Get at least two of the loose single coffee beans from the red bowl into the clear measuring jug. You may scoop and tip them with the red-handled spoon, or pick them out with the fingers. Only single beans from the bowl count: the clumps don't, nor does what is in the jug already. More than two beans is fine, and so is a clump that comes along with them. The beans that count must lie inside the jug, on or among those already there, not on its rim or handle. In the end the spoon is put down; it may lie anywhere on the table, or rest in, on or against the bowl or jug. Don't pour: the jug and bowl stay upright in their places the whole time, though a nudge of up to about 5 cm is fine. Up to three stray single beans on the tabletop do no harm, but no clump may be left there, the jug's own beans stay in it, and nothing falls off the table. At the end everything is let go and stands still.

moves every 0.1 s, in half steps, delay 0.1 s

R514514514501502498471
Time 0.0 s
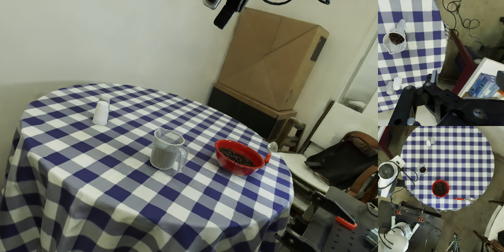C522 R508502360469594488463477410083e625401309

R528528526501504496471
R545544543502506494474
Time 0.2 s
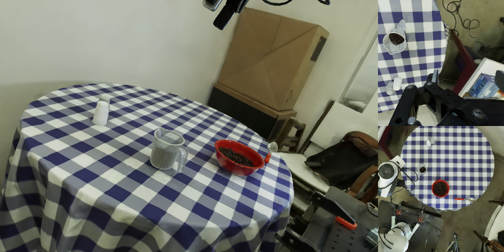C522 R508503360470594488463477410076e625401309

R556554560504508493483
R563558568505506491492
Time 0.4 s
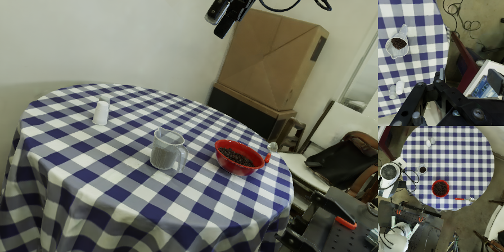C522 R511506362471595488461476411059e624401310

R549544557505504494500
R547544555506502492500
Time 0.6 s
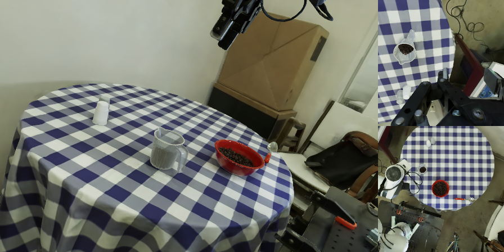C522 R516510366473595488458477412054e624401311

R549546557506504492500
R557554563506504492500
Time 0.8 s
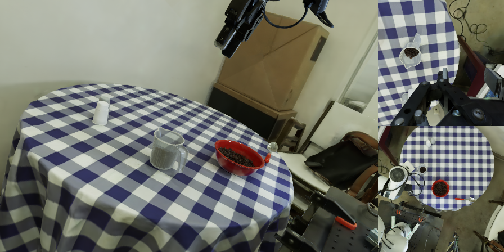C522 R519513369474596489456478413055e623401311

R547544553507502495500
R550546555508502494500
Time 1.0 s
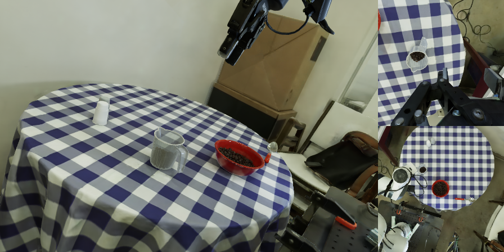C522 R522517372476596490454479414055e622401312

R553548558506502492500
R558554564508504491500
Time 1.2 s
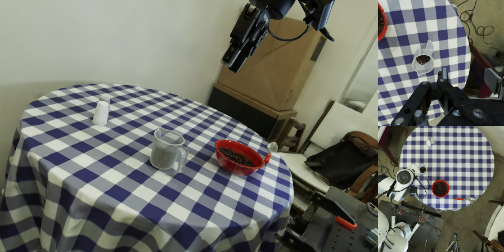C522 R526520375477597491453480414055e621401313

R547542555506502492500
R549546557506502492500
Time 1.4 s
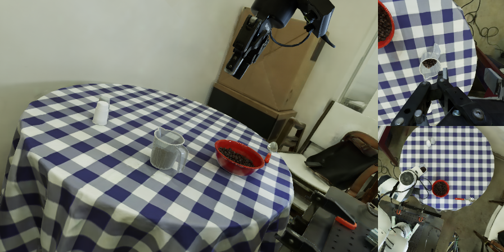C522 R530524379479597492451482415055e619401315

R552548556506502492500
R559554563506504492500
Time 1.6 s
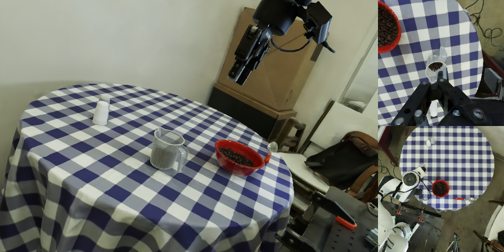C522 R533527382480598492449483415055e618401316

R549544554505502494500
R550546555506502492500
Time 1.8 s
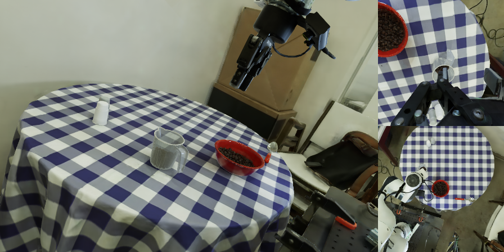C522 R536530385482598493448484416055e616401318

R553548558506502492500
R559554563506504490500
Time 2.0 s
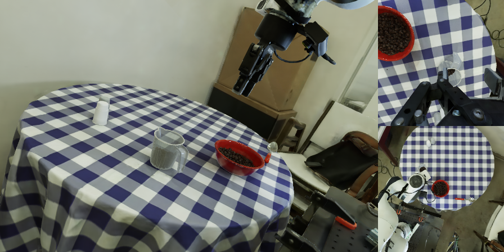C522 R540533388483598494446486417055e614402320

R550544552505502491500
R550550555505502491500
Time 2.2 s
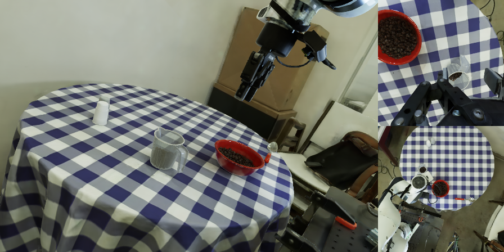C522 R543537391485599495444487418055e612402322

R551552558506502492500
R554558566505502491500
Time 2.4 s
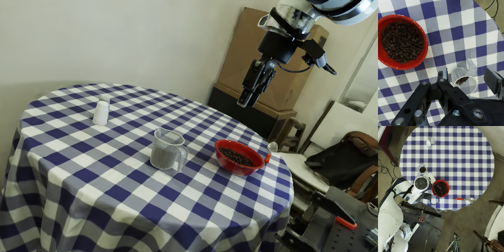C522 R547541394487599495443488419055e610402324

R545546556504502493500
R543552557505502491500
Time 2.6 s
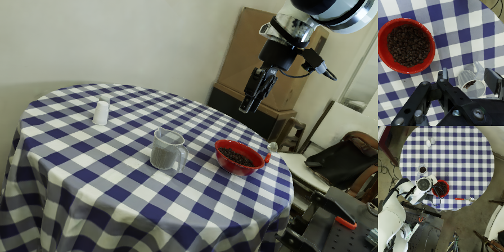C522 R551545397489599496441490420055e608403327

R542556562505502491500
R547564565505504491500
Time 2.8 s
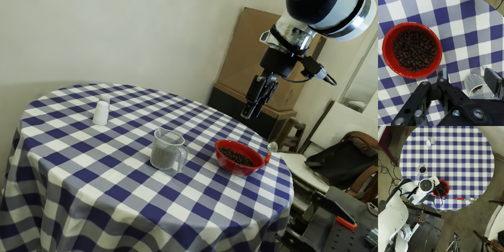C522 R554548399491599496440491420055e606404330

R538552558504502493500
R538558558504502493500
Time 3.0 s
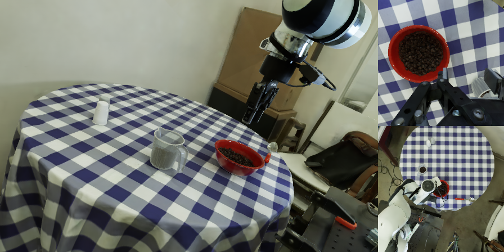C522 R557552402493600497439493421055e603405333

R536562559505504494500
R540570562505504494500
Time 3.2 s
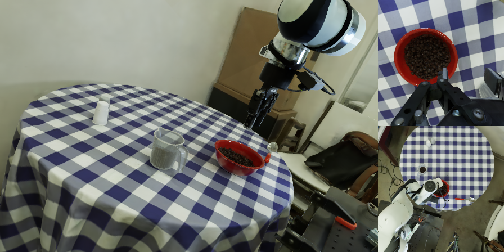C522 R560556405495600497438495422055e600407336

R533558554504504495500
R530556551502504494500
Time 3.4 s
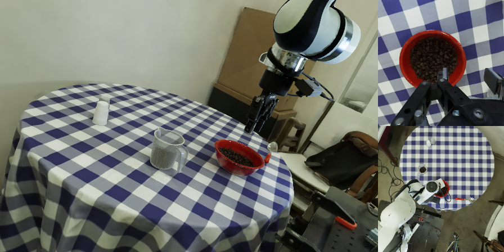C522 R563561408497600498437497423055e597409340

R523552548504504495500
R520548545
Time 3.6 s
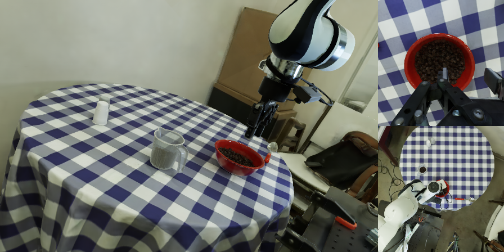C522 R566565410499600498436498424055e594411343

R518542541503502497500
R514538536
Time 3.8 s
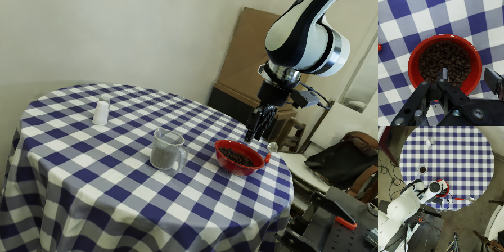C522 R567568412500600499435499424055e592413346

R509530533
R504526529
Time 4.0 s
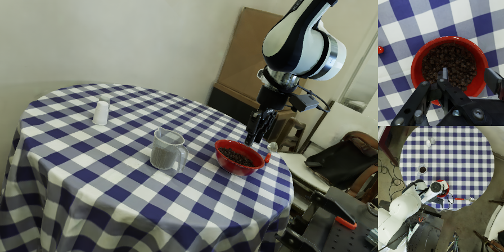C522 R569571413501600499434500425055e591415348

R504522527
R502520525
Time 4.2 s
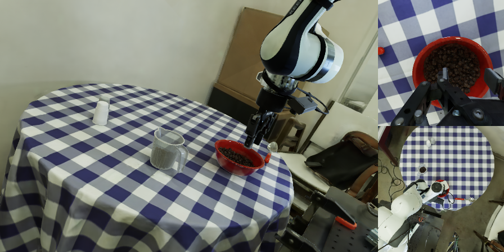C522 R570573414501600499434500425055e590416350

R504518524
R504518524
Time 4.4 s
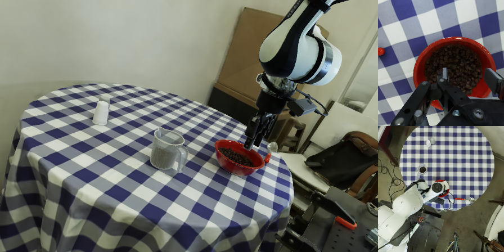C522 R570574415502600499434500425055e589417351

R502514523
R499510520
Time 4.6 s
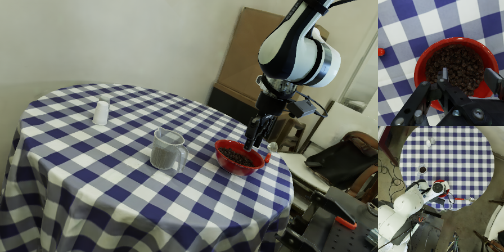C522 R571575415502600499434500425055e589418352

R497506519
R496502517
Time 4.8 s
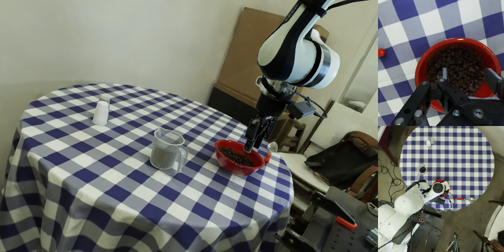C522 R571576416502600499434500425055e589418352

R496500517
R497500513
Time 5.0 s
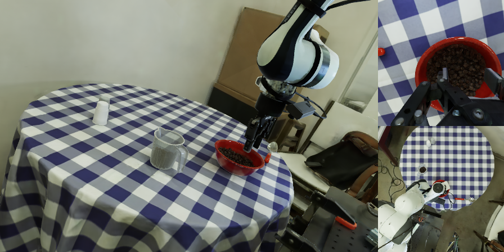C522 R571576416501600499434500425055e589419353

R499502510
R499502504
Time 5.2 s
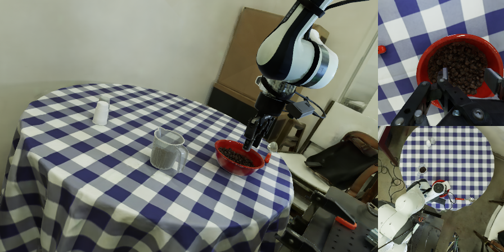C522 R571576417500600499435500424055e589419353

hold
hold
